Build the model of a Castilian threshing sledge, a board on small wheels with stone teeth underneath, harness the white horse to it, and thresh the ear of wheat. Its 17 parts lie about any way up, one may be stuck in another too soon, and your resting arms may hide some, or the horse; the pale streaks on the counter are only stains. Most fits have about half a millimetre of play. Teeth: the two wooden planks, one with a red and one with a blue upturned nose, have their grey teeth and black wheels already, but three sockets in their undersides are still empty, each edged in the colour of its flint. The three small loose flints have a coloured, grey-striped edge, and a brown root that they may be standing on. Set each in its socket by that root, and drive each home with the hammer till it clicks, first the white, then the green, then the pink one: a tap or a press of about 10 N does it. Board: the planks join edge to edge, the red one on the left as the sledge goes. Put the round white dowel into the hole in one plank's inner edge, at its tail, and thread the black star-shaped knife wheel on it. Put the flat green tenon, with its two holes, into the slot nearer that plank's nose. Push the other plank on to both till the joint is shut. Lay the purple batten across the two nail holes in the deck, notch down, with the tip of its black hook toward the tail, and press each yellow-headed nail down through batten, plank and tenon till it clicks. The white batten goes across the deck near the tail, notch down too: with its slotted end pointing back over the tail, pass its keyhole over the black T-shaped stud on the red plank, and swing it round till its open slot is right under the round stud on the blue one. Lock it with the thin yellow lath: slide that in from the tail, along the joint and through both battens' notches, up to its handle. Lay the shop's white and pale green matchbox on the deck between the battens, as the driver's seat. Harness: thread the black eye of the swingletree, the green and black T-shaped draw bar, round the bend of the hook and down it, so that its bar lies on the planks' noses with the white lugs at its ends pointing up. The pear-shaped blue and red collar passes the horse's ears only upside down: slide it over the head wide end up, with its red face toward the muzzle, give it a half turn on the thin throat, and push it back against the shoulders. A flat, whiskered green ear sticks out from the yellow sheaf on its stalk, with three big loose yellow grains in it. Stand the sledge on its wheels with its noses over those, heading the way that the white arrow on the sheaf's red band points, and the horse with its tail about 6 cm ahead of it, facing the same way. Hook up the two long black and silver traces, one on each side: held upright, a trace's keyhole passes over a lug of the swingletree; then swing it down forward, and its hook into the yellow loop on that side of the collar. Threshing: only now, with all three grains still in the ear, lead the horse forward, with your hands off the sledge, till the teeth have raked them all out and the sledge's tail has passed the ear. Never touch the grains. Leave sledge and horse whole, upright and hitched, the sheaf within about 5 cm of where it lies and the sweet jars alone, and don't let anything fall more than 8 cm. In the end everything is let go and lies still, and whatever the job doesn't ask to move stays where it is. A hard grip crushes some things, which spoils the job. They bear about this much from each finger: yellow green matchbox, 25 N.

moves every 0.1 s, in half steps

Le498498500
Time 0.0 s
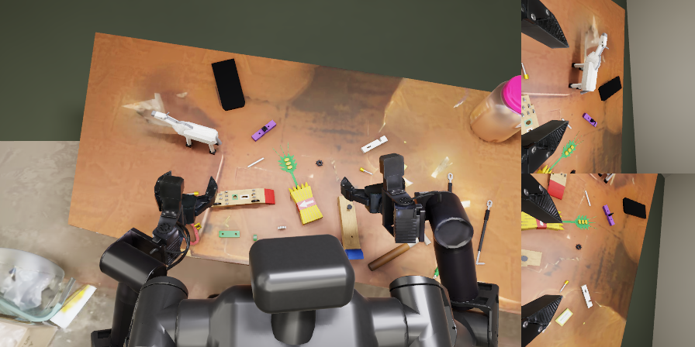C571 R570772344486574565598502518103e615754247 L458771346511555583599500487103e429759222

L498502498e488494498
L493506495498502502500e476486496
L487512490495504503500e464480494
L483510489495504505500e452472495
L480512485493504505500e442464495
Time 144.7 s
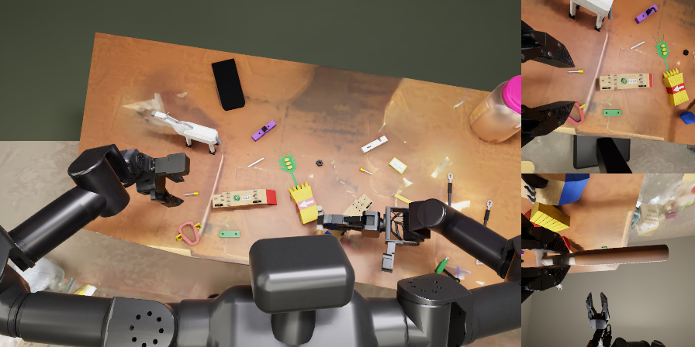C571 R545800318404525512476403509018e638722268 L447786335534594502504500400054e384698265

R527500498500496500490
R529502494
R529502496502496498490
R530502492
R529500496500496500490
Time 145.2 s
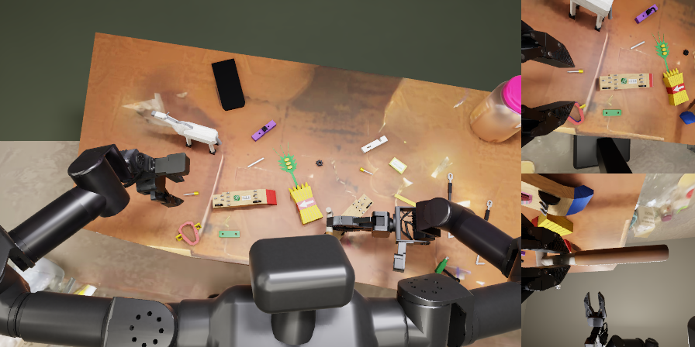C571 R552800316403524508476403508018e639720268 L447786335534594502504500400054e384698265

R529502494
R525502498500498498490
R515502496
R516500499500498500490
R519500497
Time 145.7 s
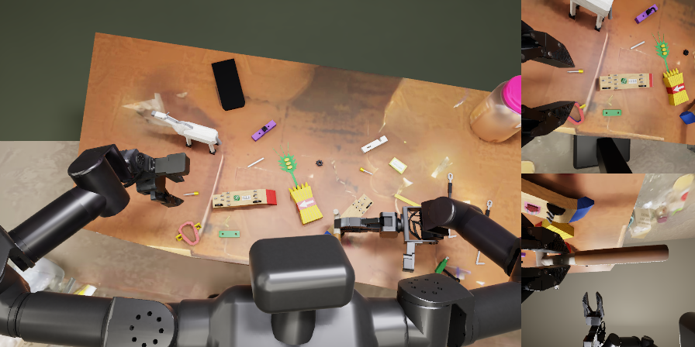C571 R557800315403524506476403507018e639720268 L447786335534594502504500400054e384698265

R518502499500498498490
R515502496
R516500499500498500490
R515502496
R512502498500498498490
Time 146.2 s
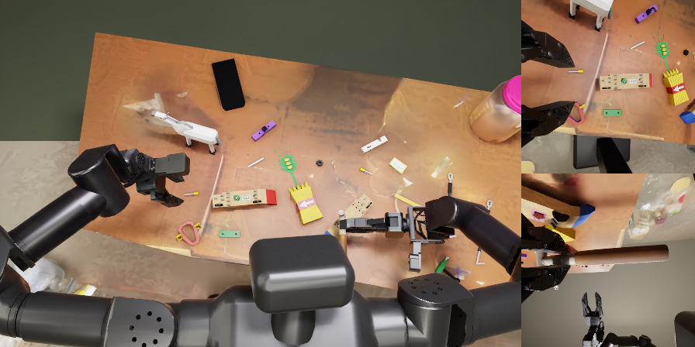C571 R560800314403525505476403507018e639719268 L447786335534594502504500400054e384698265

R510500498
R510500500
R510502498500498500490
R510500498
R508500499
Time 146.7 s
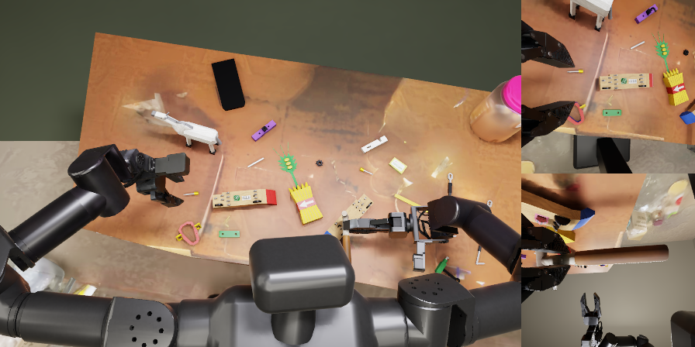C571 R562800314403525503475403507018e639719269 L447786335534594502504500400054e384698265

R506500499
R509502497
R510502498500498500490
R510502498
R508502499
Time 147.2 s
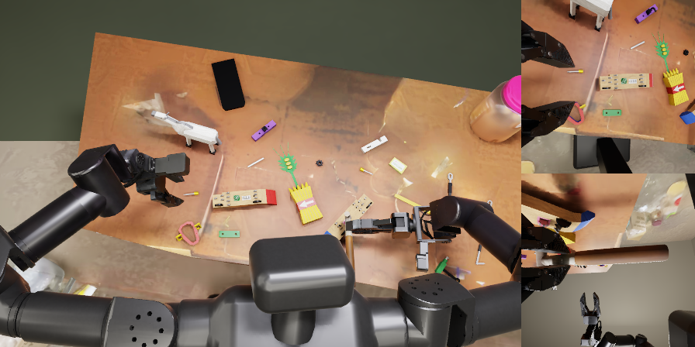C571 R564800313403524503476403507018e639719269 L447786335534594502504500400054e384698265

R506500499
R509500497500498498490
R506500499
hold
hold
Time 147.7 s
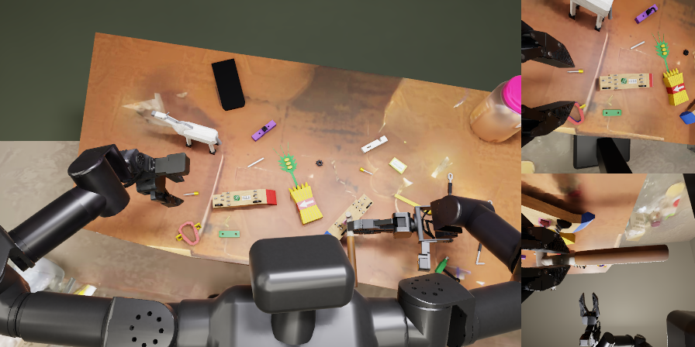C571 R565800313403525502475403506018e639718269 L447786335534594502504500400054e384698265

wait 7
R500508500
R500516500
R498514500
R496514499
R498518500
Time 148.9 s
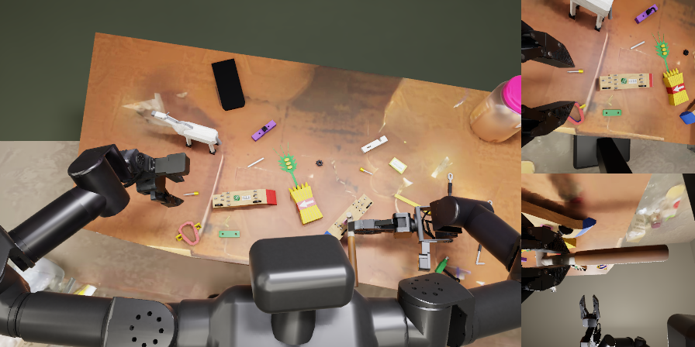C571 R566803314403526502475403506018e638720270 L447786335534594502504500400054e384698265

R496514497
R496516497
R498518500
R496514499
R496510499
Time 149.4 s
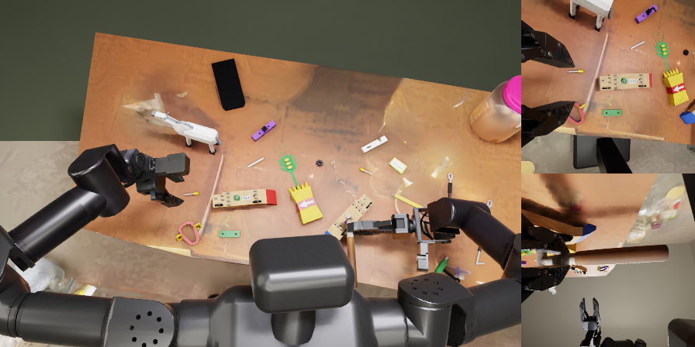C571 R567806314403526502475403506018e637722271 L447786335534594502504500400054e384698265

R496510499
R496512497
R496512497
R496512497
R496512497
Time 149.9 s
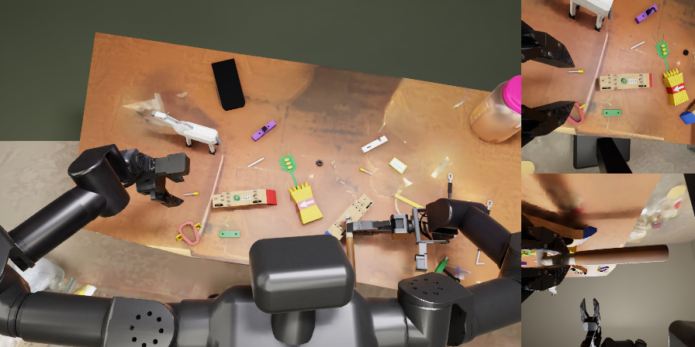C571 R566808314403525502475403506018e636724271 L447786335534594502504500400054e384698265

R497514495
R499518496
R499520494
R497516495
R499514494
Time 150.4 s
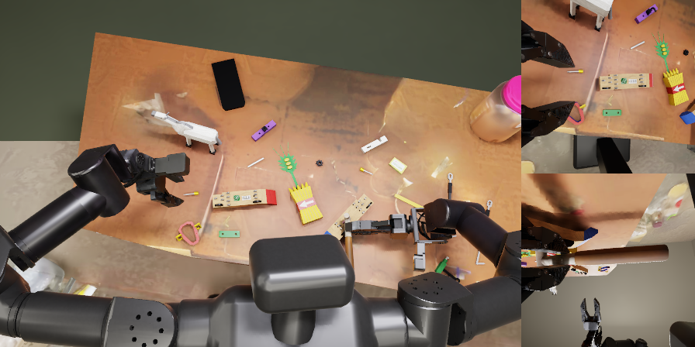C571 R566809315403524503477403506018e635725272 L447786335534594502504500400054e384698265

R501518492
R501520492
R502520490
R504522490
R504526488
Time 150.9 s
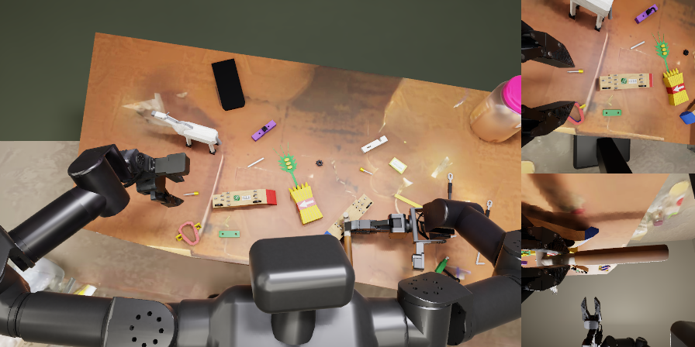C571 R565809315403522503478403506018e635726273 L447786335534594502504500400054e384698265

R504526488
R506528487499498494490
R500500500500500500490
hold
R500504498
R500504498
R500504498
R500490498
